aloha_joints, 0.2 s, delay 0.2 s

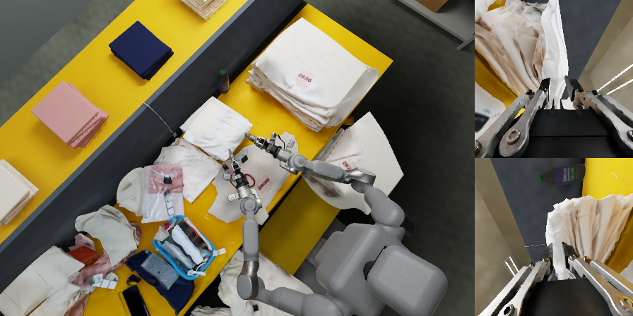R joints -44 61 7 94 121 15 9, 708 -184 161, 99 17 0, 0 0 -100, 21. L joints 12 -66 40 -80 -143 -21 6, 717 -65 156, 86 -51 1, -1 1 100, 29. Camera 497 142 1428, 13 -16 -98, -77 -63 0
[0.202, -1.159, 0.695, -1.395, -2.504, -0.365, 0.102, 0.33, -0.761, 1.067, 0.127, 1.648, 2.105, 0.255, 0.159, 0.24]

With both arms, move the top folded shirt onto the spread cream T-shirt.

[0.197, -1.153, 0.697, -1.410, -2.508, -0.376, 0.076, 0.00, -0.756, 1.064, 0.130, 1.659, 2.105, 0.258, 0.174, 0.00]
